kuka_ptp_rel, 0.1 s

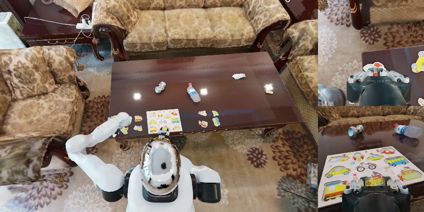R joints -43 76 -34 83 45 2 63, 508 -30 515, 85 -15 -50, -17 -99 0, 43. L joints 1 -42 54 -82 -148 -43 -78, 454 383 523, 0 39 -92, 100 -1 0, 11. Camera -92 -2 1929, 50 2 -87, 2 -100 -1

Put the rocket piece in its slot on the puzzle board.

R: PTP_REL {A1 0.63, A2 -0.17, A3 -0.68, A4 -0.08, A5 0.84, A6 0.38, A7 0.38}
R: GRIP(43.7)
L: GRIP(0.0)
